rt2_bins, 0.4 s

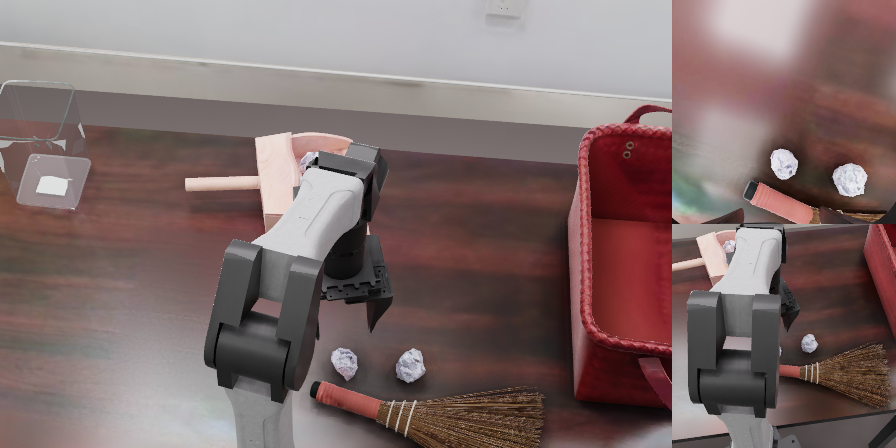R 230 -139 97, 10 2 -100, -2 -100 -2, 65. Camera -544 23 1196, 65 -13 -75, -19 -98 0

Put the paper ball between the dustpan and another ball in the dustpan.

0 128 128 129 128 128 129 28
